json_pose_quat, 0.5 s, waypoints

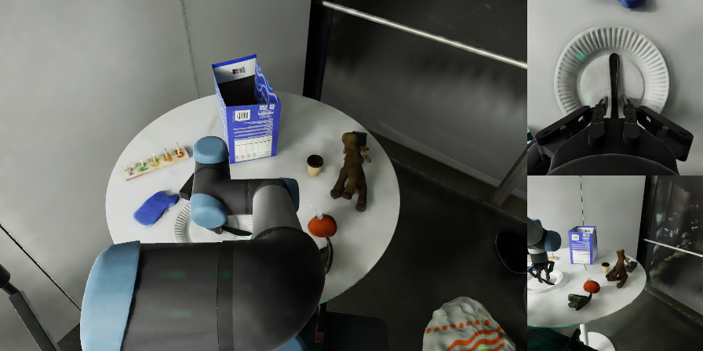R 342 207 28, 1 1 -100, 97 -25 0, 29. Camera -202 -4 870, 66 11 -75, 17 -99 0
{"arm": {"position": [0.342, 0.207, 0.028], "rotation": [0.001, -0.790, -0.614, -0.005], "gripper": 0.029}}

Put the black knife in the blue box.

{"arm": {"position": [0.342, 0.207, 0.024], "rotation": [-0.002, -0.790, -0.614, 0.001], "gripper": 0.000}}
